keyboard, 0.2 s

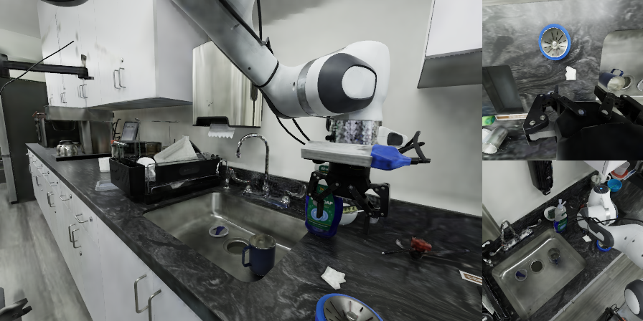R 219 197 389, 0 100 0, -72 0 69, 89. Camera 471, 1 16 99, 100 -3 0

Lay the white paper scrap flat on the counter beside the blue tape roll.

esc
